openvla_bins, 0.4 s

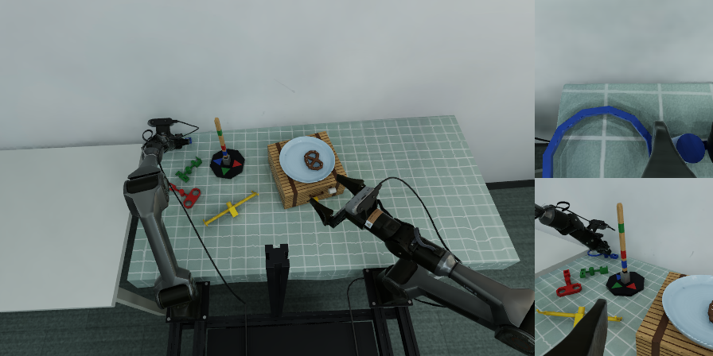R 157 32 803, -69 -55 47, 72 -57 40, 100. L -357 -147 1188, 0 -23 97, 100 -4 -1, 31. Camera 981, -2 -50 -87

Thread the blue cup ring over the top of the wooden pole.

128 128 128 128 128 128 255 128 128 128 127 128 127 0
